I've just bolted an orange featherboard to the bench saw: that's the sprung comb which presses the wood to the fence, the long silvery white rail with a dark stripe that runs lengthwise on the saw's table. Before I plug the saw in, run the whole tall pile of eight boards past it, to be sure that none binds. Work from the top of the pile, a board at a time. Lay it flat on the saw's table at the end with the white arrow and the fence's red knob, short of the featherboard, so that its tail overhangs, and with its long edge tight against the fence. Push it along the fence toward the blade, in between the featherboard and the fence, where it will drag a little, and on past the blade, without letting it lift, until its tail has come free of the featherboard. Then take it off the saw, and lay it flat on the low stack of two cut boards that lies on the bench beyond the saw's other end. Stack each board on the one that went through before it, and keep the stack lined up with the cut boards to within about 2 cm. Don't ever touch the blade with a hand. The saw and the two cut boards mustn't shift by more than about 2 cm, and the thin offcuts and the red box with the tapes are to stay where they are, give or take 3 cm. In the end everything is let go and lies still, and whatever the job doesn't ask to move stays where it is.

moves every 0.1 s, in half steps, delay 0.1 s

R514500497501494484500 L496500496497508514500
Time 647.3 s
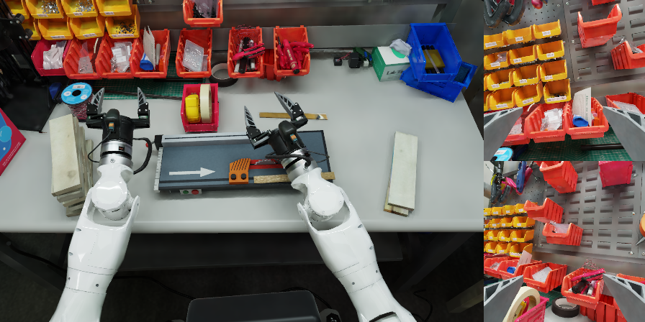C555 R501670413456474586590489543082e565705278 L413666423496482598599514507081e402694273

R526502491501488470500 L490500492493516528500
R542496492504488464500 L479500487492516536500
R542496492504486462500 L479500487492514536500
R542496492504486462500 L480502489490516536500
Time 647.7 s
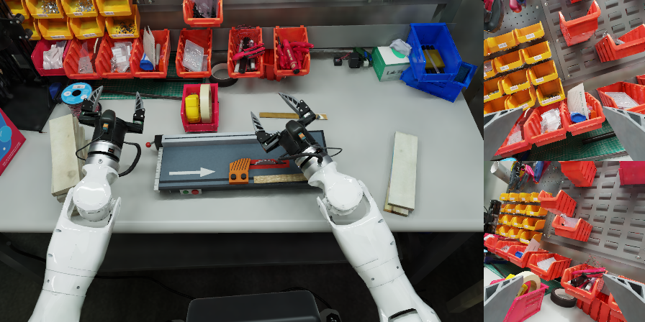C555 R506671411442485580580468552082e575700279 L412666421511488599593535493081e394688271

R544494494504488462500 L482502489490516536500
R542498492504488462500 L478496489492516536500
R544498492504488462500 L480498489492518534500
R546500494502488462500 L478498489492516534500
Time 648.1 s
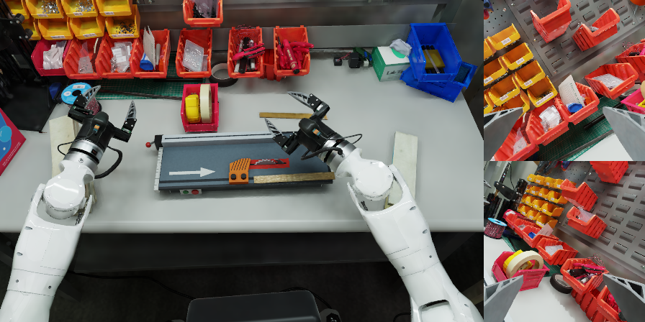C555 R513672408432501573563448558082e587690282 L410667419527499596580556478081e386678269

R548500494504488462500 L478498489492516536500
R546502492504486462500 L480498489492516536500
R546504492502486462500 L476498489492516534500
R548502494502488462500 L479498487492516534500
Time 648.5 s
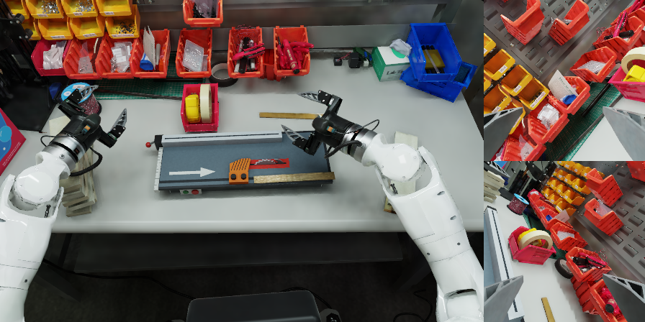C555 R523673406427522565537432564082e596679284 L407668416539515591557574463081e381669269

R548502492504488462500 L476496489494516534500
R548504492504488464500 L476496489494516534500
R550504492502488464500 L476496489492516534500
R550504492502486462500 L476494489492516534500
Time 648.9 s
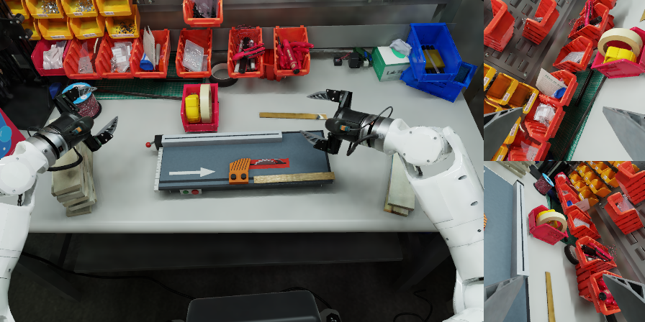C555 R531675403429538559514425565082e599672286 L404669413544529585535582454081e379664272

R550502492504486462500 L476492489494516534500
R551504490504488464500 L477494487492516534500
R551506490502488464500 L478496489492516534500
R552508490502486464500 L480494489495516532500
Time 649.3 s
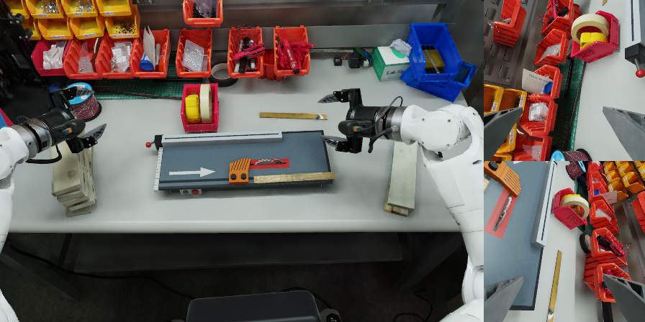C555 R541677401436556552486424564082e601665289 L399669410545546577507584446081e380659277

R552506490504486464500 L482496489495518532500
R554506491504488464500 L481496487492518534500
R555508489502488464500 L480496489493516532500
R557510489502486464500 L480494489495516532500
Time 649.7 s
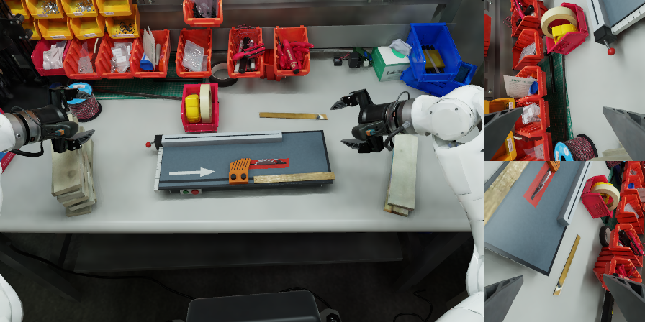C555 R553680398449572546457432559082e602659291 L395670406540562567476578442081e382653284

R557510489502486464500e512460499 L481498487492518534500
R559510489502488464500e516456493 L481498487492518534500
R563512487502488462500 L483496487493518532500
R563514485502486462500 L481498485493518532500
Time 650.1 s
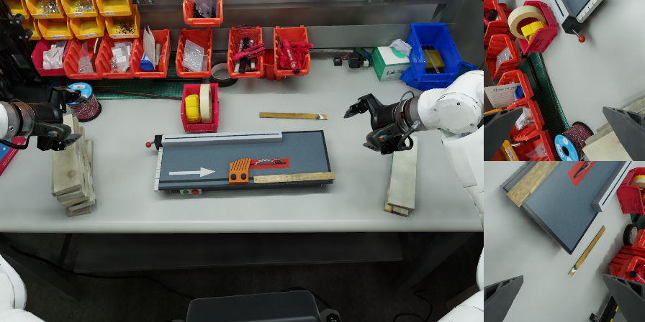C555 R563683395463582543437444554082e603654291 L391671403533574559453567442081e383649288

R559514485504486464500 L481498487494516534500e500460506
R561516485504486464500e515472481 L479500485492516534500e498458502
R563518483502486462500e517468479 L473504481490518536500
R567518481502488462500 L475502483492518534500
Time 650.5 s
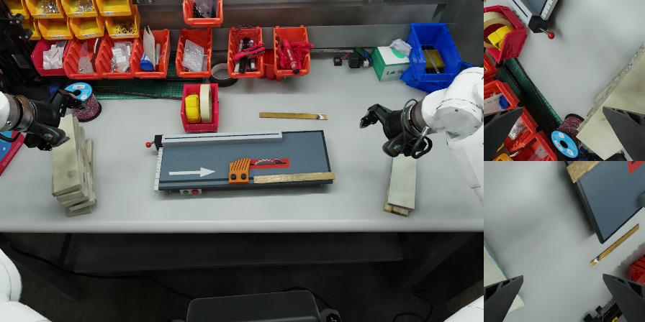C555 R576687392482589542419462545082e605650289 L386672399521584551431549447081e384643290

R565518481502486464500 L479502485492518534500
R565520481500486464500 L479502483492518534500e498470498
R559522483500488466500 L483500487493516530500e491452484
R537516488501492478500e511480478 L481500487495508522500
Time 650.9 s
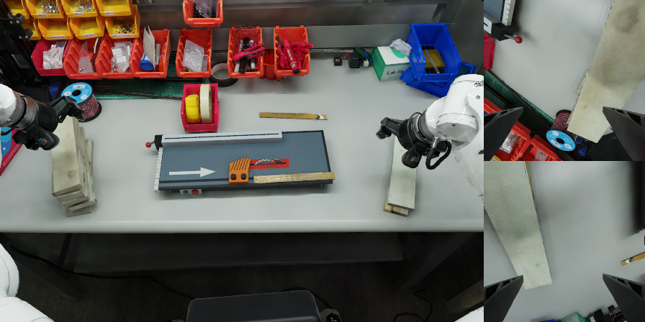C555 R589690389501591542408484536082e608647285 L383673397508589545416530454081e384637290

R529514489501494484500e511478478 L477502485495508520500
R537508490501494480500 L483502487495510518500
R530508491501494484500 L481502487493508518500e507414476
R522506493501494488500 L476500489495506516500e515416483
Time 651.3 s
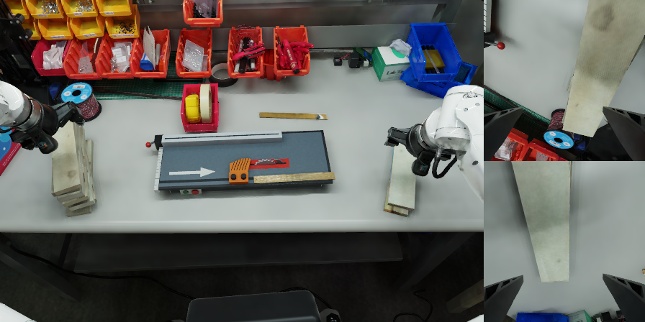C555 R595692388510590543405495532082e609645282 L382674395500591542411520459081e384625286

R520508493498496490500 L474496489495506516500
R510506494498498494500 L478498489496502510500
R504504496e502486494 L484498491495504512500
R504502498e504484494 L482500489495506516500
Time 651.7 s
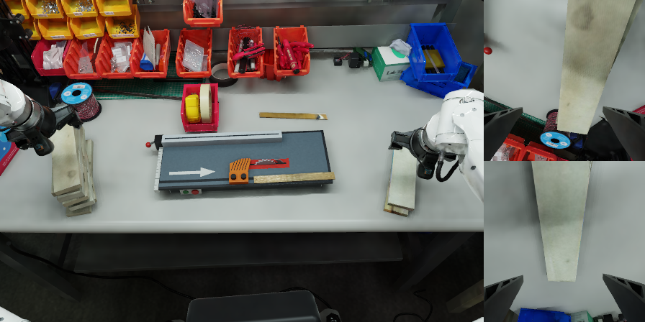C555 R597694387513590543405499530082e610645281 L379674393494591540409512461081e387613284

R506496498 L484500489495508518500
R504496500 L486502489495510518500
L490500492497506512500
L494498494
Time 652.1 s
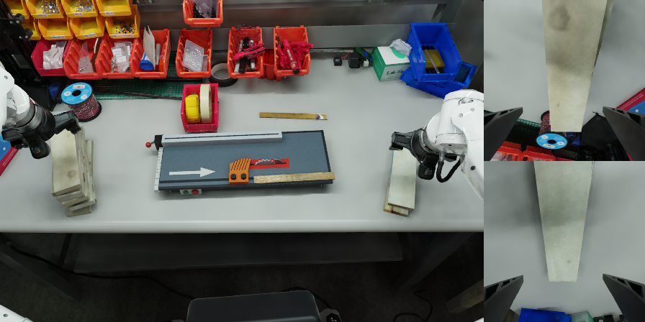C555 R597693387513589543405500530082e610644280 L376674391487591538406500466081e390607283

L498498500
hold
hold
L496520504
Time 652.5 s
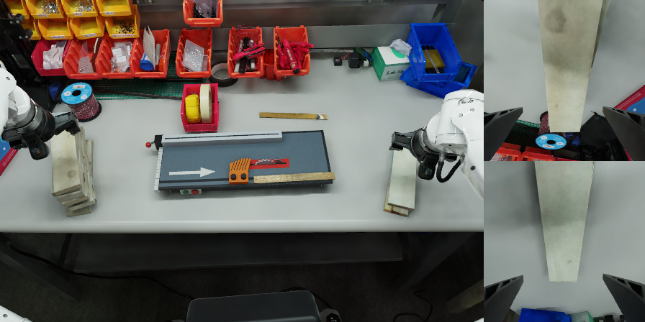C555 R597693387513589543405500530082e610643280 L376674391487591538406500466081e390607283

L494540508
L496562508498502498500
L496566508
L496546504
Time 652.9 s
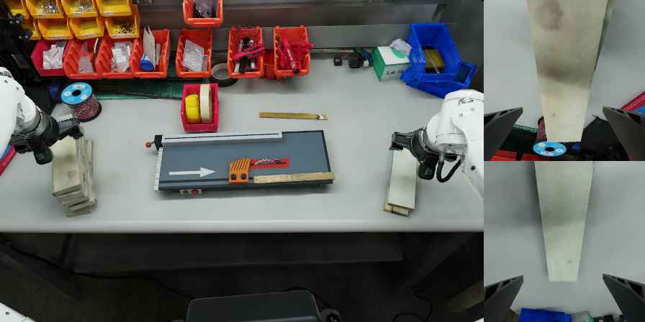C555 R597693387513589543405500530082e610643280 L375684393486591539406500467081e389610285

L498532500e504498504
L500528502e506494504
L496522498
L500512498
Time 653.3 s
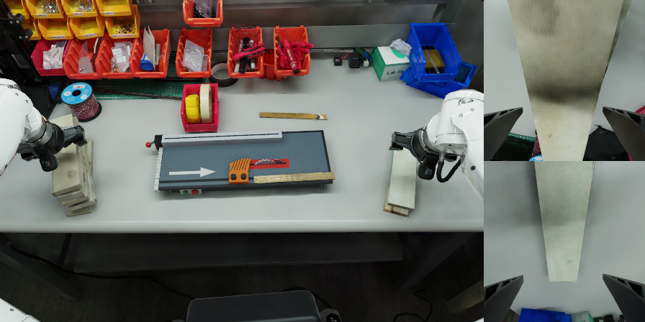C555 R597693387513589543405500530082e610643280 L374689394487591539406500467081e389611286

L502506498500502500460
L502504498500502500460
L502502498500500500460
L502502500500500500460
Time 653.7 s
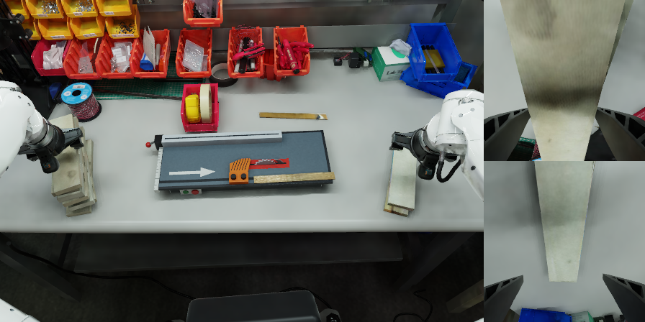C555 R597693387513589543405500530082e610643280 L374690393487591539405500467060e389611286

L502502500500500500460
L500502500500500500460
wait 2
L500488500
L500474500
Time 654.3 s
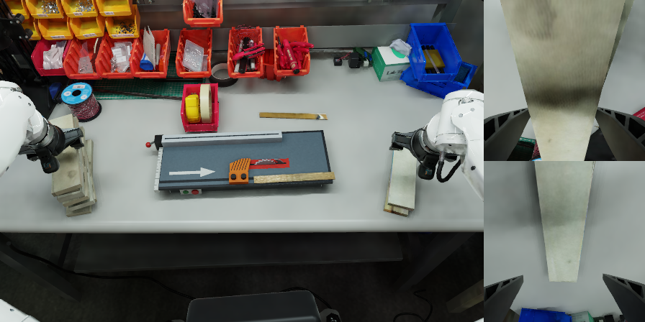C555 R597693387513589543405500530082e610643280 L375690393487591538405500468060e390610286

L500458502e516472501
L500448504e520468501
L494462502
L496482504
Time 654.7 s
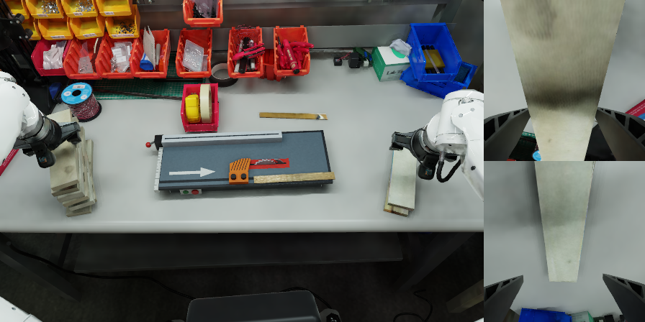C555 R597693387513589543405500530082e610643280 L375683393487591538405500468060e392607286

L498494502
L500494502
L500494502
L500494502
L500496502
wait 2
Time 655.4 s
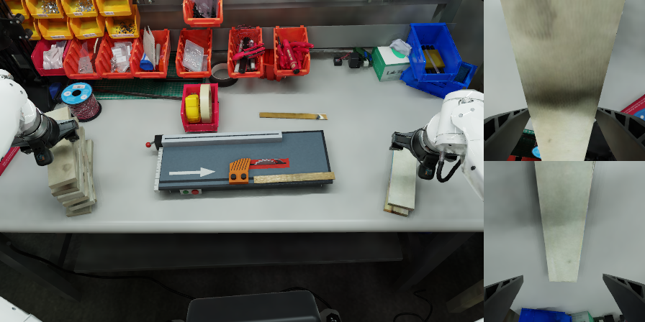C555 R597693387513589543405500530082e610643280 L375682393487591539405500467060e393605286

hold
L526498499500486500490
L554498498500472500490
L572500495498470502490
L570502493498466502490
L544504494498480502490
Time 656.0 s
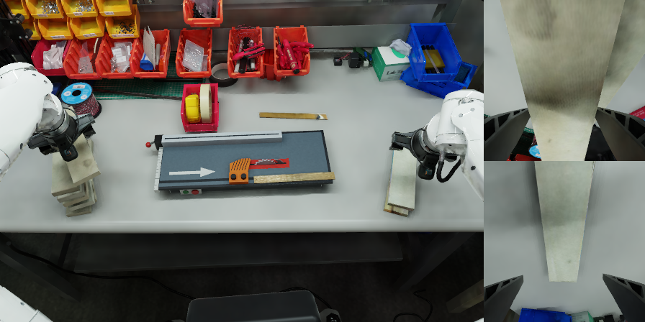C555 R597693387513589543405500530082e610643280 L387682393478591535416501445060e399601288

L546502496498480502490
L558502495500468500490
L554504498500480502490
L550506496498480502490
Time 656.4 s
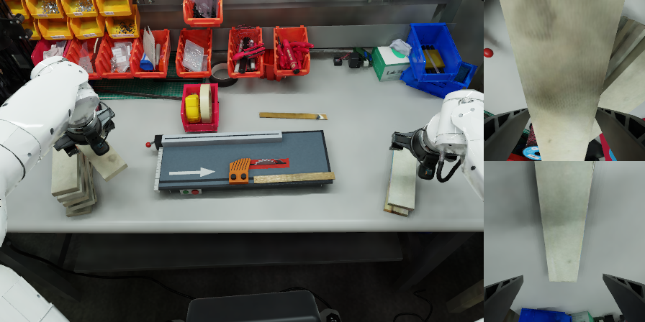C555 R597693387513589543405500530082e610643280 L397681393472591531426500432060e407597293

L560506495498468500490
L550504500500480500490
L548504500500480500490
L558506495498468500490
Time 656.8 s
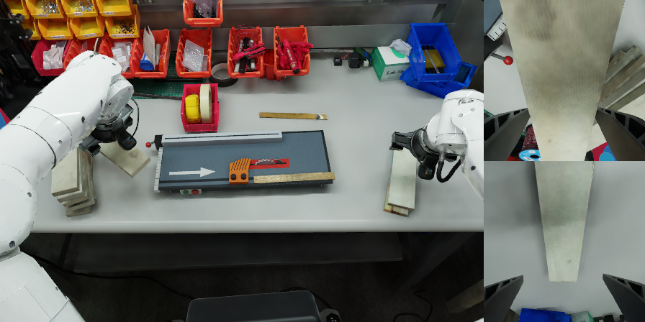C555 R597693387513589543405500530082e610643280 L408682391467591523444500417060e415596298

L552504500500480500490
L548508500500480500490
L556510495500468500490
L552510500498480502490
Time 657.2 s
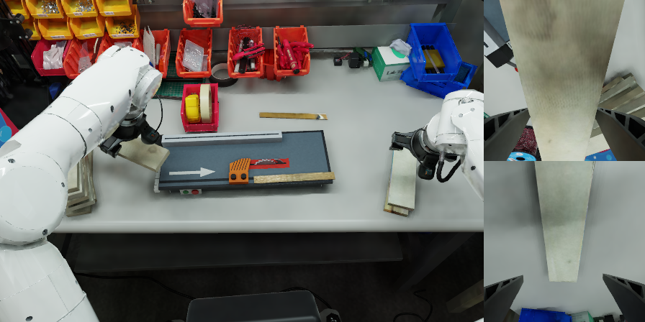C555 R597693387513589543405500530082e610643280 L418682391463591517459501409060e423597303

L546518500498480502490
L554528496500470500490
L552528498500478500490
L548530498500478500490
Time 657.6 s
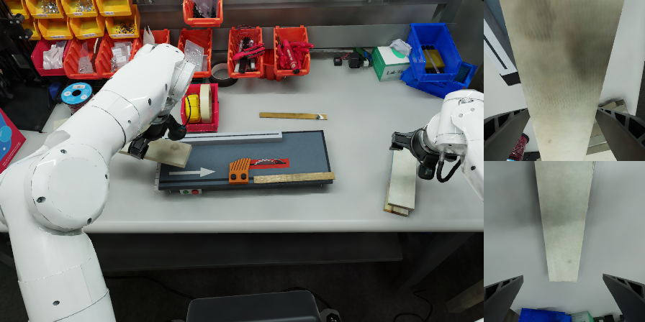C555 R597693387513589543405500530082e610643280 L428686390460591511474500403060e433602309

L554534496500470500490
L552532498498478500490e563532525
L542542500498482500490e555534521
L532550501502478502490
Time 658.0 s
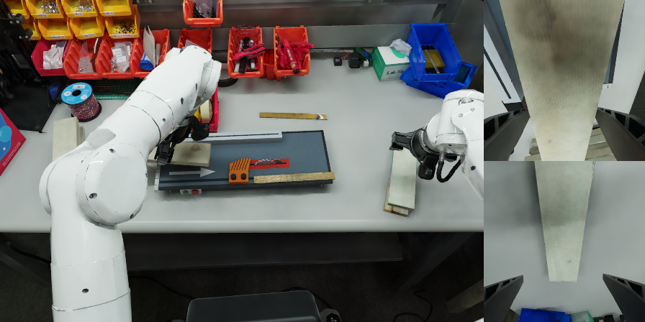C555 R597693387513589543405500530082e610643280 L439691390460591504492500400060e443608314

L534558496500478500490
L520554497498490502490
L504552500
L498536500
